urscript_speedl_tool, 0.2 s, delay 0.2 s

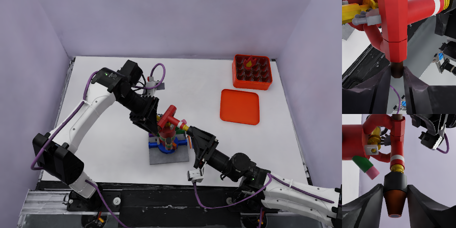R 80 723 349, -83 -4 56, 3 -100 -3, 32. L -56 708 360, 65 75 -15, 64 -64 -41, 17. Camera 965, 0 86 51, 100 0 0

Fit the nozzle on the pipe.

speedl(in_tool([0.000, 0.004, -0.001, 0.00, 0.00, 0.00]), a=5) # right
rq_move(255) # right
speedl(in_tool([0.000, 0.000, 0.000, 0.00, 0.00, 0.00]), a=5) # left
rq_move(255) # left
